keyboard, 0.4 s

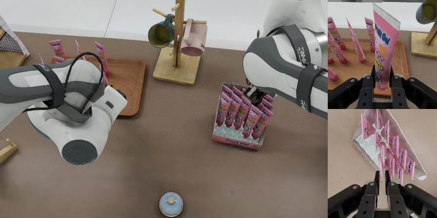R 256 665 491, 2 100 1, 76 -2 65, 12. L -179 708 566, -1 49 87, 100 2 1, 24. Camera 851, -1 82 57, 100 1 0

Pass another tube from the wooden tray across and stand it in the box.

R> a19 r37 s3 e5 z18 L> d40 r13 s17 e3 x24
